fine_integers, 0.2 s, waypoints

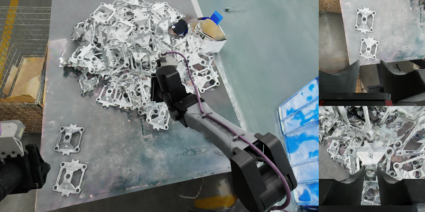R 503 -84 118, 81 16 -56, 1 -96 -26, 27. L 279 278 249, 62 -10 -78, -17 -99 0, 46. Camera 124 -4 763, 43 -11 -90, -25 -97 0
50303,-8440,11809,-25751,1711,-13242,2685,27924,27802,24867,29020,-2444,10212,4570

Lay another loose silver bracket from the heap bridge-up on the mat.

47861,-9867,16809,-25714,1878,-13249,0,27904,27877,24826,28987,-2419,10268,4594
